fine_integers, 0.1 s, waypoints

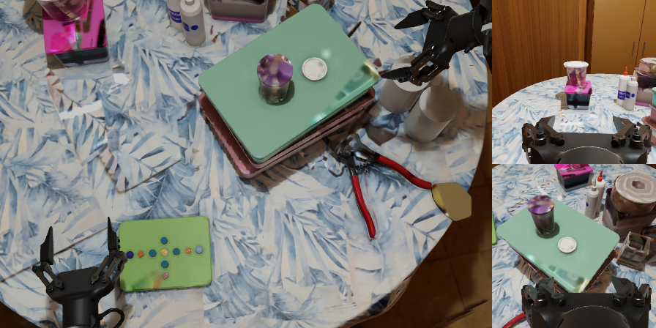R 514 -348 260, 38 46 -81, 80 -60 4, 89. L 417 202 215, 95 -17 -27, -17 -99 3, 89. Camera 153 25 1123, 29 -10 -95, -33 -94 0
51400,-34789,26006,-24686,-12618,-8359,8940,41678,20247,21463,24011,-1777,18206,8940

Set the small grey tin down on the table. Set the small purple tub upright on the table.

54726,-27703,22811,-24588,-13824,-6684,8940,41678,20247,21463,24011,-1777,18206,8940
